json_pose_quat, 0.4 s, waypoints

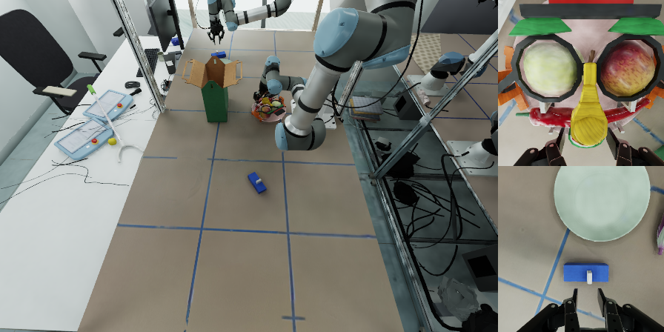R 690 -686 112, 2 -5 -100, 93 36 0, 37. L 334 -62 56, 16 -19 -97, 78 63 0, 70. Camera 388 1115 996, 1 -56 -83, -100 -3 1
{"right": {"position": [0.690, -0.686, 0.112], "rotation": [0.019, 0.565, 0.825, -0.015], "gripper": 0.037}, "left": {"position": [0.334, -0.062, 0.056], "rotation": [0.112, 0.427, 0.896, -0.051], "gripper": 0.070}}

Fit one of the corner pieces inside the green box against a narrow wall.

{"right": {"position": [0.689, -0.686, 0.112]}, "left": {"position": [0.333, -0.061, 0.099], "rotation": [0.112, 0.423, 0.898, -0.055]}}
